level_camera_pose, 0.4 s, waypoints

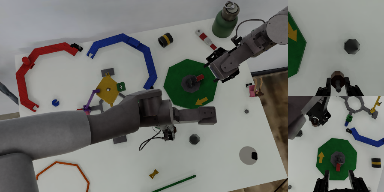R 200 787 333, -44 90 -7, -55 -20 81, 43. L 88 932 192, 25 97 1, 5 0 -100, 29. Camera 960, 0 95 31, 100 0 0
R550697333456590493445480581043 L522733298525597501505500400029

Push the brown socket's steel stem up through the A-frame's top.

R546701319422561489466473590043 L523721301527596504466513407000
